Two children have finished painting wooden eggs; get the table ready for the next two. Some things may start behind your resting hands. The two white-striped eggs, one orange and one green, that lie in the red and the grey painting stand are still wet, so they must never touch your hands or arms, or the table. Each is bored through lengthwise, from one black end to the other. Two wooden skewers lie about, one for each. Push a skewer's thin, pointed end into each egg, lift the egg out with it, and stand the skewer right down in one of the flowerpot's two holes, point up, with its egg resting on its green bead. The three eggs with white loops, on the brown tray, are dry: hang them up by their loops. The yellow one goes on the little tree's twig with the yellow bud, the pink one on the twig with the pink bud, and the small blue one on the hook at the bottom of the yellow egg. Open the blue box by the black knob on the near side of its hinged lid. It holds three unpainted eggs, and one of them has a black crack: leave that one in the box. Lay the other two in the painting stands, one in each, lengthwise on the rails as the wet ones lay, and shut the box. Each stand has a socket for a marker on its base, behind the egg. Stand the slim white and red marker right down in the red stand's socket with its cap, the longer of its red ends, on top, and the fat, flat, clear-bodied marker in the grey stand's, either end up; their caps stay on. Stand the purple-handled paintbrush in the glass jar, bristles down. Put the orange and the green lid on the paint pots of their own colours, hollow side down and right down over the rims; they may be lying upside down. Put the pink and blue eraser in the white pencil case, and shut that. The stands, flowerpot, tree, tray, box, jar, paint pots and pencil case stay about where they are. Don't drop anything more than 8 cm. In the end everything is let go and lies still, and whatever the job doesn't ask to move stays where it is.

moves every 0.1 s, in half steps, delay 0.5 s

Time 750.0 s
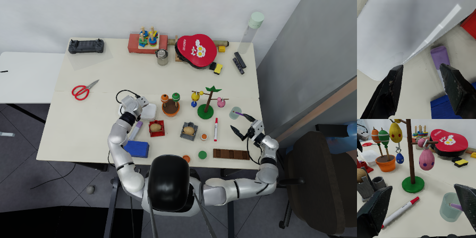C569 R564715332434519572574501568082e577684261 L444740344495600504570506429048e441684300

L499496490496480506500
L503496490494480506500
L502496494496484506500
L494496496499490508500
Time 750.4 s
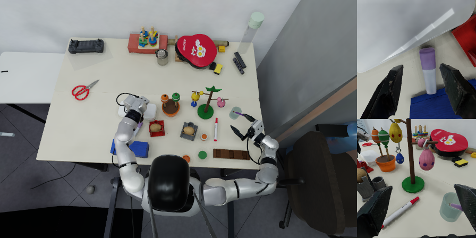C569 R564715332434519572574501568082e577684261 L447740341496600496584501445048e447685302

L486494499501496508500
L488496503501500508500
L490496503500502506500
L488496503501500508500
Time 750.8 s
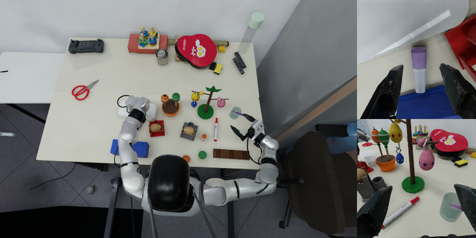C569 R564715332434519572574501568082e577684261 L450740339497600493589499455048e450685303

L486494503503502508500
L488496503502500506500
L494498500
L500498502
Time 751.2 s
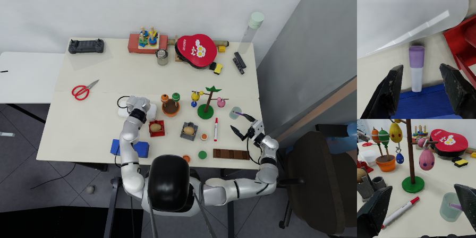C569 R564715332434519572574501568082e577684261 L450740339497600492591499458048e451685303

hold
hold
hold
hold
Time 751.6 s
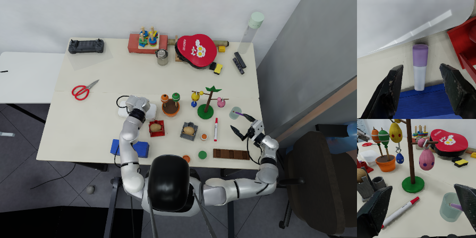C569 R564715332434519572574501568082e577684261 L448739339495600492591502458048e451685303

hold
L500520498498500500494
L500538496498500502494
L498552496
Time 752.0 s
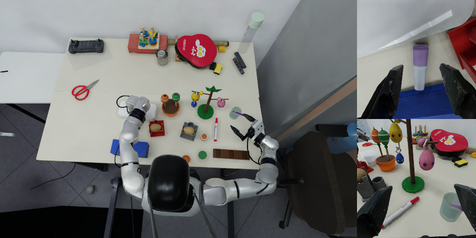C569 R564715332434519572574501568082e577684261 L448739339494600493591502459048e452685303

L498554496
L500544498
L500532498
L500520498
L498516496
L500512496498500498460
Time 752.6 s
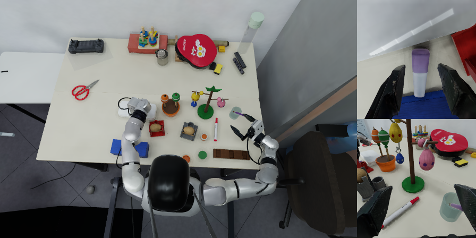C569 R564715332434519572574501568082e577684261 L448745338493599492591503458043e453688303

L502508496498500498460e510506499
L500506496498500500472
L500506496498500500476
L502504496498500498476
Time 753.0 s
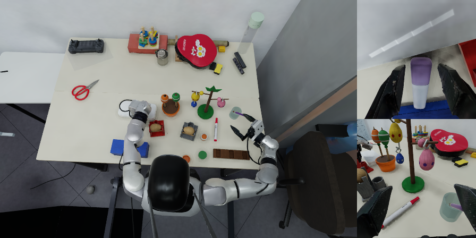C569 R564715332434519572574501568082e577684261 L448750339493599492591503458043e455691303

L500504496498498498476
L502490496
L500474496
L502462498
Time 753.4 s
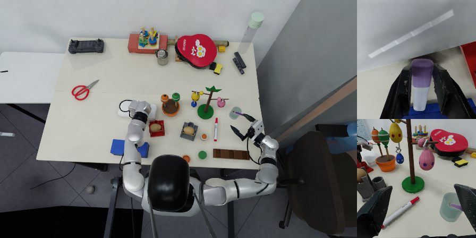C569 R564715332434519572574501568082e577684261 L448751339494600492591503459025e456692303

L504454502
L504468502
L500484500
L502494500
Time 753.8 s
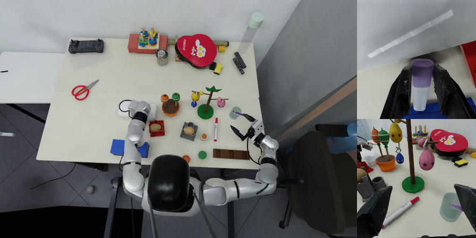C569 R564715332434519572574501568082e577684261 L447750338494599491591502459025e455691303

L502494502
L502496502
L502496504
L502496504
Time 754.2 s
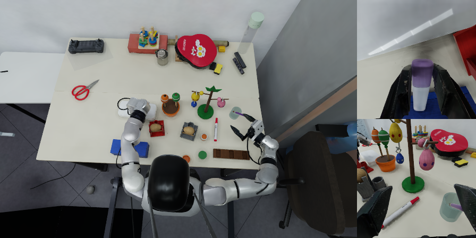C569 R564715332434519572574501568082e577684261 L448744338494599491591502459025e452688303

L502496502
hold
hold
hold
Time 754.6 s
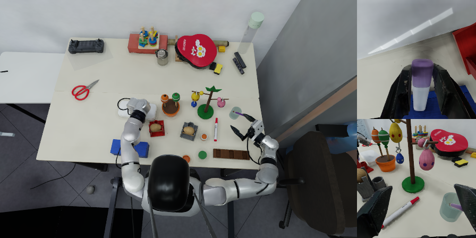C569 R564715332434519572574501568082e577684261 L448744338494599491591502459025e452688303

hold
hold
L509482513509506489490
L518462525519512479490
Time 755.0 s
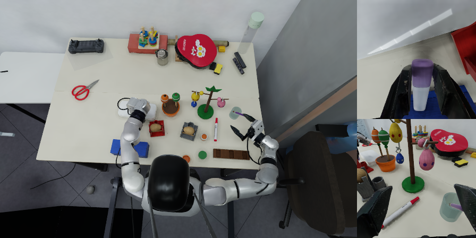C569 R564715332434519572574501568082e577684261 L448744338494599491591502459025e452687303

L532448532526520468490
L538446529528522466490
L544444527528522466490
L546442527530522466490
L550442522530522466490
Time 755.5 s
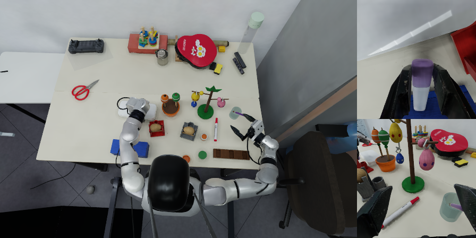C569 R564715332434519572574501568082e577684261 L448742339497600494591501458025e450686303

L546440521530522466490
L551440514530522468490
L553440512532522468490
L561440508532524468490
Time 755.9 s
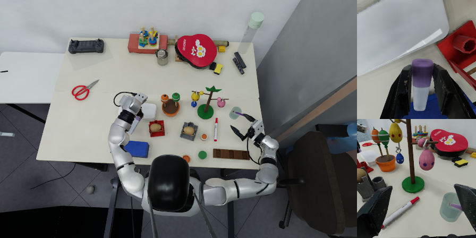C569 R564715332434519572574501568082e577684261 L451732344514598510586493449025e440682300

L563438507534522467490
L569438505534522467490
L572438501534522467490e481510483
L578440498536520467490e483516485
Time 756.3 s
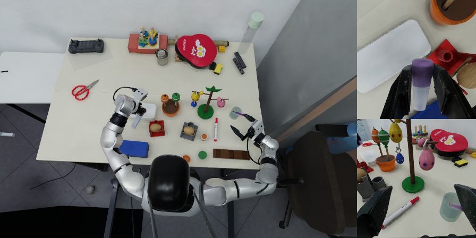C569 R564715332434519572574501568082e577684261 L457722347532592524578489438025e434681296

L582444494536520465490
L589450490534520465490
L591448489536518465490
L566462491524512474490
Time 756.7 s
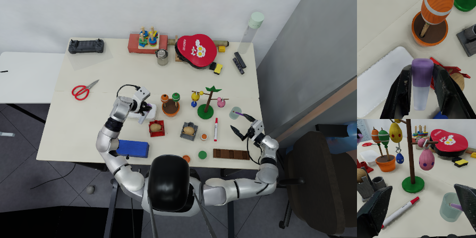C569 R564715332434519572574501568082e577684261 L468713348551578536567489427025e430684293

L565464487524512474490
L571468485526510472490
L565476483522510474490
L567474481522508472490
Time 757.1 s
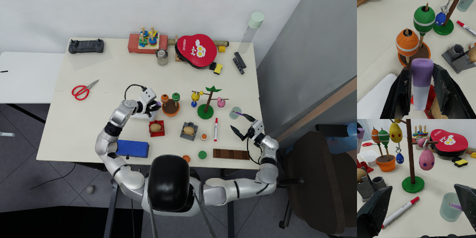C569 R564715332434519572574501568082e577684261 L481707347567561542557493418025e428688292

L569478479522506472490
L567484477520506472490
L564486473522504472490
L562494471520502470490
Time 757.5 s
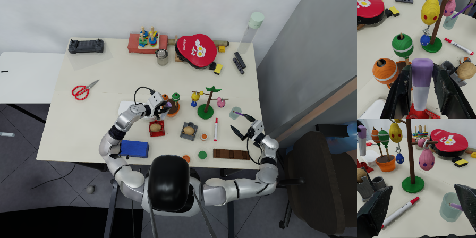C569 R564715332434519572574501568082e577684261 L492705344577547544551496414025e430695291

L558498470516502473490
L546500473514500477490
L536500473513500481490
L530502474509500483490
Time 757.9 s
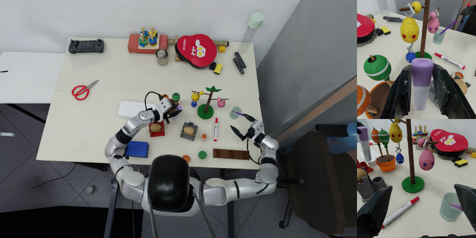C569 R564715332434519572574501568083e577684261 L504704341583531545548498412025e433703290

L526498478507500485490
L519498483505500488490
L509502487503500492490
L503504492504500494490
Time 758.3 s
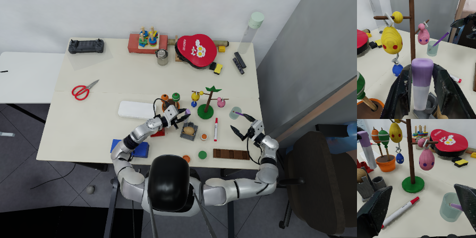C569 R564715332434519572574501568082e577684261 L512706336587519546547498412025e436710288

L502504494
L502506496
L500510496
L500510494
